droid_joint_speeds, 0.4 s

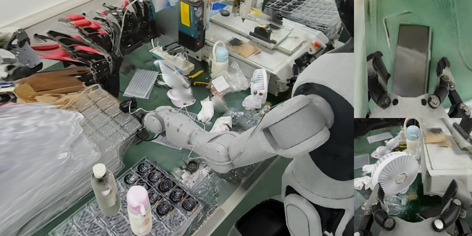R joints -127 -67 94 -135 -73 5 13, 359 -244 195, 96 15 -25, 15 -99 1, 120. L joints 50 -85 -93 -46 90 5 -30, 636 368 21, 72 21 -66, 19 -98 -9, 98. Camera -245 772 1075, 55 -41 -72, -60 -80 0

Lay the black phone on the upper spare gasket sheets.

[0.00, 0.00, 0.00, 0.00, 0.00, 0.00, 0.00, 0.00, -0.03, 0.00, 0.00, 0.10, 0.00, 0.00, 0.07, 0.19]
